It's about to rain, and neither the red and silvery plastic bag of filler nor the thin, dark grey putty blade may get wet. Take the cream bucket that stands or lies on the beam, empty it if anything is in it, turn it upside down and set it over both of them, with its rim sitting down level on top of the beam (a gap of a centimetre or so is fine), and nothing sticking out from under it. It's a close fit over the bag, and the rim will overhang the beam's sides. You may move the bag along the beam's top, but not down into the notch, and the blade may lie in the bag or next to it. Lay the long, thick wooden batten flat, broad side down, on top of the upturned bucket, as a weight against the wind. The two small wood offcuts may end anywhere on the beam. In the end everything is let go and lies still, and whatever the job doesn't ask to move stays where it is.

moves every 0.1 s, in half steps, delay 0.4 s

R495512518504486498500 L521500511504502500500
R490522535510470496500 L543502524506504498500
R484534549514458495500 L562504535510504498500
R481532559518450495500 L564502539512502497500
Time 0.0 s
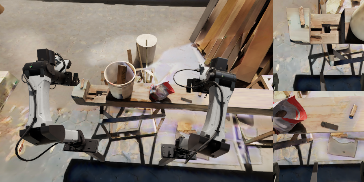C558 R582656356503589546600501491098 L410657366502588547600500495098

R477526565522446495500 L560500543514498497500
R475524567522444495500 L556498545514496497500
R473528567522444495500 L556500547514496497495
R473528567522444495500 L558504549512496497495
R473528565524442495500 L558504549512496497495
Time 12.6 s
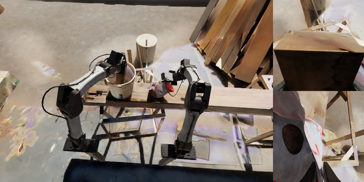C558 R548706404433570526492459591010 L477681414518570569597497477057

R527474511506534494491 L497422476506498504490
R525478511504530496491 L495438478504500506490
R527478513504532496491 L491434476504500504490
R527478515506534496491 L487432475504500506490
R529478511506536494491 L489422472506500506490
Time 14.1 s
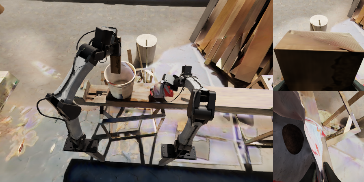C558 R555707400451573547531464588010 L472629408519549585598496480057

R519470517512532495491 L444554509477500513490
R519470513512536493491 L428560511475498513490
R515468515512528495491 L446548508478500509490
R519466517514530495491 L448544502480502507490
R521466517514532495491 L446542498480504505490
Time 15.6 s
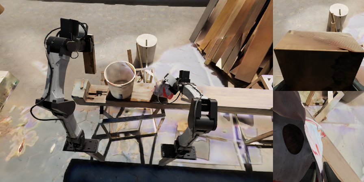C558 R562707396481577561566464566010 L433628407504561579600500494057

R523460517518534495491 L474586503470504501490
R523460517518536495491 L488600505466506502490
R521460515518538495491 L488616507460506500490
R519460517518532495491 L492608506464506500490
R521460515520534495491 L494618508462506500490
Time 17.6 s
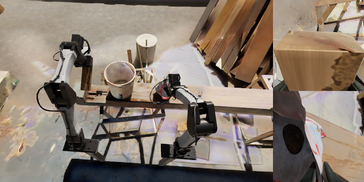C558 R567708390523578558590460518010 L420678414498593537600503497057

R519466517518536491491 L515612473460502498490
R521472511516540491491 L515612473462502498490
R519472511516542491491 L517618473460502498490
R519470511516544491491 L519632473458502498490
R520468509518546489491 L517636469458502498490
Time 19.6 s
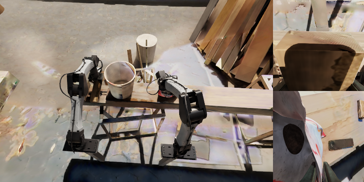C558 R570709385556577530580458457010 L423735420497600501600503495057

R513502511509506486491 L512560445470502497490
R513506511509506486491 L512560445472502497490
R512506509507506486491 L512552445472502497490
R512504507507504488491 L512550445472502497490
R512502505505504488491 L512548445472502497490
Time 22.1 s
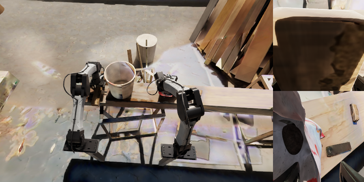C558 R571711387564570532574455450050 L424747411497599484600502494078

R488488495 L497466516508500502500
R477476489 L498438506
R467464485 L498410500
R470462491 L498410494
R463446488 L502386496506492494500
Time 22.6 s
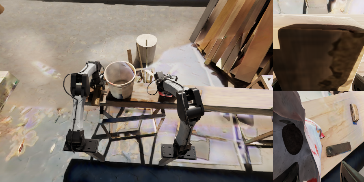C558 R571711387564570531574455450051 L424747412498599486600501494078

R461434482 L504364500510486490500
R475428483506512510500 L509370512515474481500
R495430484511524516500 L513388517517466473500
R521442485511534522500 L515414515515458467500
R533454482509540526500 L513434517514454465500
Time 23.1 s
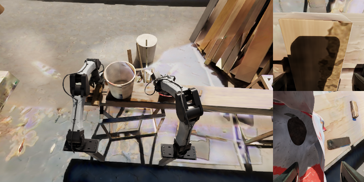C558 R566708384564571530574454452051 L425739413498599487600501495078

R537464482509544530500 L515440517512452463500
R533470484509544530500 L521438517510454461500
R527480485509544532500 L525434515506454462500
R525490485509544532500 L524432509502454460500
R525500485507544532500 L524432497496454460500
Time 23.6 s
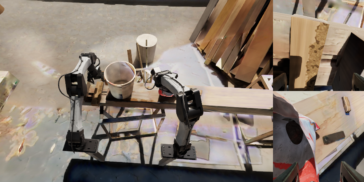C558 R567700383562574524569462439051 L427726416514599495598487515078

R523508487507542532500 L524430491490454460500
R522516489507542532500 L522428489486456463500
R520522493507542532500 L521430485484456463500
R520528495507542532500 L521432477478456463500
R518530497507542532500 L519430473476458463500
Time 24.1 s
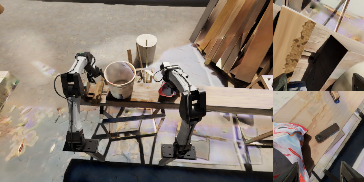C558 R575697382555583513554477419051 L431721417535594500586469541078

R518532499509544532495 L517432473474458465505
R516534501509544532495 L517436469470458465505
R516534505512544534500 L515438467468460467505
R516536505512542534500 L514438465466460468500
R516536505513542531500 L512440465464462468505
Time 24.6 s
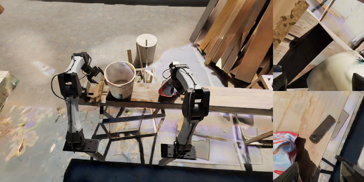C558 R582703379544590503532488406050 L435715416552586499565461565079

R516538505511542532500 L512440463462462468500
R514542503511542532500 L510442463463462470506
R514546501510542534500 L510442461461462470500
R504534500507530526500 L509446470473472477500
R502530502507526524494 L507446474475476477500
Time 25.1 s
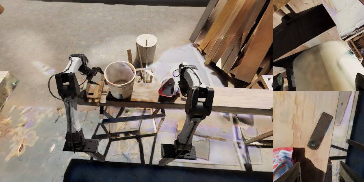C558 R589709379529596499505497400047 L437712412565576496542468585087

R500526502507524522494 L507448476477476479500
R502528500505524522500 L507450474475476479500
R502524498503518518500 L503454476481482483500
R502520498503516518500 L503452482485484485507
R498518500503514516500 L503454480485484485507
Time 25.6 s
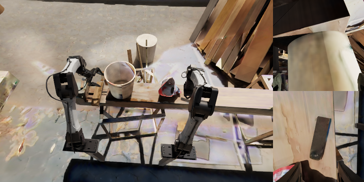C558 R594715379516599499482502402043 L438709408574567494523482596091

R500518500503516516500 L503454476483484485500
R500522498503516516500 L503454478483484485500
R502522496503516518500 L501454480483484485500
R498518496503512516500 L501456480485486485500
R496512498501508512500 L501458482489488488500
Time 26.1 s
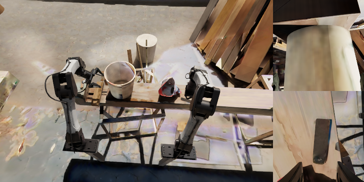C558 R596718379508600500471503404042 L439708406579561494513492599098

R490508498500504510500 L499458484494492490500
R488506499500502508500 L499458488498494492500
R490504498500500508500 L499458488500494492500
R490504498500500508500 L499458488500494492500
R492504498500500506500 L500464490500496494500
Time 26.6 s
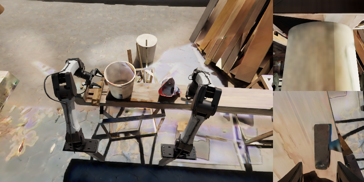C558 R598721379504600501463503407042 L439707404582557494507500600098

R496504496 L500476494
R498504496 L502494496
L502504498
L500506500
L500506500
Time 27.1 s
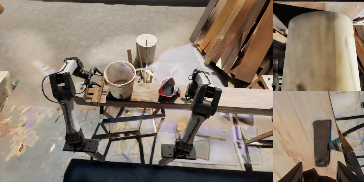C558 R596721379501600502462502407042 L439702403583555496505499600098

L500506500
L500506500
L500506500
L500506500
L500506500
L500506500
L500506500
L500506500
L500504502
L500504502
L500504502
L500504502
L500504502
hold
R502516498
R502532498 L500504502
R502530498
R504532502
R504528506
R504530504
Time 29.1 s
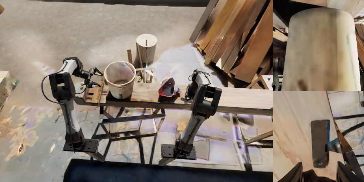C558 R596723378500600502462502408042 L439701403584554496505500600098

R504526504
R504522504
R504518506
R502516506
R502518504
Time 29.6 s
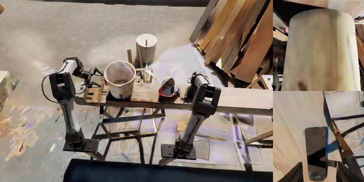C558 R596728377500600501462501408042 L439702403584554496505500600098

R502520502
R500520502
R500518500
R500520500
R500518500
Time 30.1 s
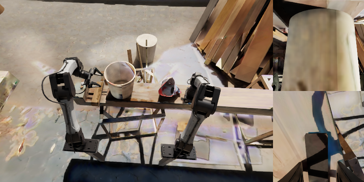C558 R597731378500600502461502408042 L439702403584554496505500600098

R500518500
R500518500
R500518500
R500518500
R500518500
R500520500498498500460
R500520498498500500460
R502518506500500500478
R502518506500500498478
R502518506500500500478
R502492504
R502468504
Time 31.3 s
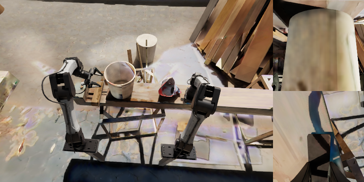C558 R596731377499600501461501408023 L439702403584554496505500600098

R502442506
R502418506
R502428506
R500444500
R498460498
R500468500
R502468504506498498490
R502468506506498498490
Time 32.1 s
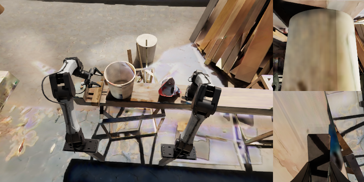C558 R597725378499600500461500408023 L439702403584554496505500600098

R502470508506498498490
R502478508506498498490
R500490504
hold
R500504498
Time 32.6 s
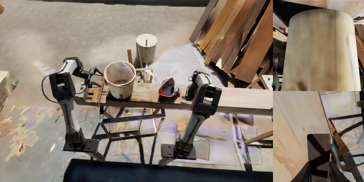C558 R597723377499600499461499408023 L439702403584554496505500600098

R500504498
R500504498
R500504498
R500504498
R500504498
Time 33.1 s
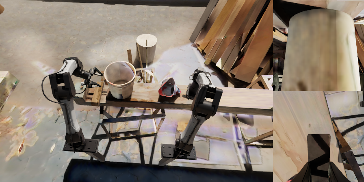C558 R597720378500600502462502408023 L439702403584554496505500600098

R500504498
R500504500
R500504500
R500504498
R500504500
R500504500
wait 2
R490484498502488492490
R482464499505474486490
R476444497509464480490
R468426503513456475490
R466424504513452473490
R468432501511452473490
R468442497509454474490
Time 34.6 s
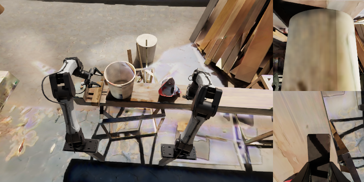C558 R596719376503600501467502406023 L439702403584554496505500600098

R468446497507454474490
R464448500509454474490
R460448502509452472490
R456452502511452471490
R454454506513454471490
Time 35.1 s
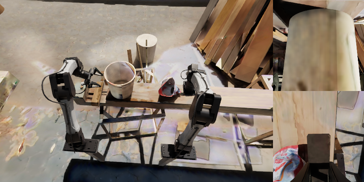C558 R589706377515598512496513401023 L439702403584554496505500600098

R452458510513454473490
R449460514515454473490
R447462516515454473490
R443464517515456473490
R441464519517456473490
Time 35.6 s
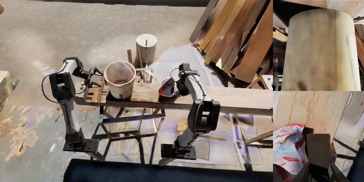C558 R580698376524594522528515405023 L439702403584554496505500600098

R441464521517458473490
R459472520515470479490
R467480528513480485490
R473490531512488489490
R471496533512490491490
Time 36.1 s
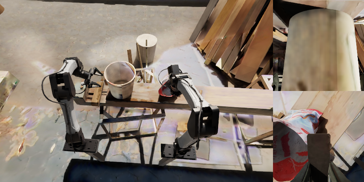C558 R567693376529589535557513419023 L439702403584554496505500600098

R470502535510492494490
R473504533508494496490
R475504531508496496490
R477498531508496498490
R475496531508496498490
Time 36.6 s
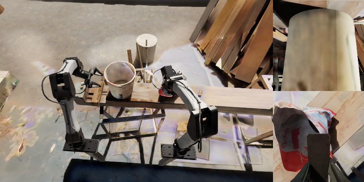C558 R561692379531585542568512427023 L439702403584554496505500600098

R475494533510496498490
R477492533510496498490
R481488531510498500490
R485486527510498500490
R487484525510498500490
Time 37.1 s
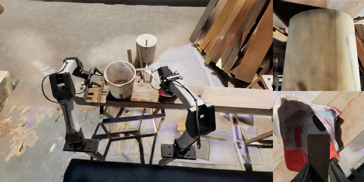C558 R558694380531585542570509429023 L439702403584554496505500600098

R487486525510498500490
R487486523510498500490
R489488521508500500490
R495494514
R498498506
